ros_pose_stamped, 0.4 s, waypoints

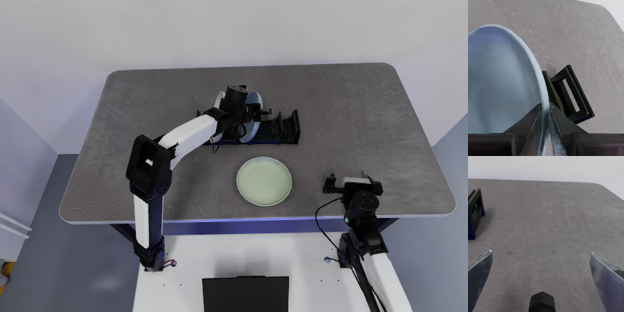R 238 -316 119, 97 -15 -21, -14 -99 2, 85. L 453 -45 174, 60 -56 -57, -36 -82 44, 6. Camera -193 31 904, 54 2 -84, -1 -100 -3
right_pose: {position: {x: 0.2378, y: -0.3164, z: 0.1188}, orientation: {x: 0.776, y: -0.050, z: 0.626, w: 0.054}}
right_gripper: {position: 0.0854}
left_pose: {position: {x: 0.4527, y: -0.0452, z: 0.1739}, orientation: {x: 0.881, y: -0.086, z: 0.368, w: 0.284}}
left_gripper: {position: 0.0058}

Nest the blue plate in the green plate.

left_pose: {position: {x: 0.4356, y: -0.0802, z: 0.2711}, orientation: {x: 0.878, y: -0.094, z: 0.365, w: 0.296}}
left_gripper: {position: 0.0000}
